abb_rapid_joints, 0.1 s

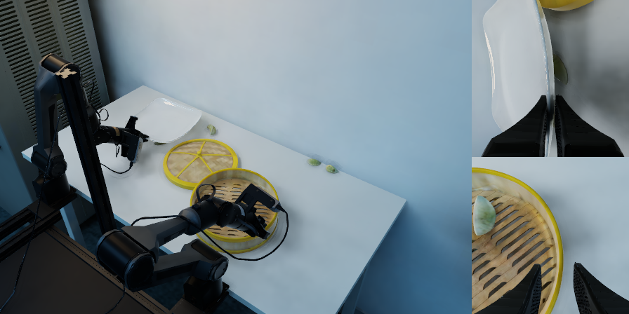R joints -4 38 -11 -8 25 14, 191 -316 114, 67 -10 -74, -18 -98 -4, 29. L joints -2 105 -17 7 -51 79, 345 266 48, 84 -10 -54, -54 -5 -84, 6. Camera -473 -721 978, 63 45 -63, 58 -81 0
T_ROB_R: MoveAbsJ [-4.4,38.1,-10.7,-8.5,24.6,13.8], vmax, fine, tool0;
T_ROB_R: g_MoveTo 29.5;
T_ROB_L: MoveAbsJ [-1.7,104.8,-16.8,6.8,-50.9,78.6], vmax, fine, tool0;
T_ROB_L: g_MoveTo 6.3;

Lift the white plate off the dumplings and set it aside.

T_ROB_L: MoveAbsJ [-1.7,104.7,-16.9,5.9,-56.7,79.8], vmax, fine, tool0;
T_ROB_L: g_MoveTo 0.0;
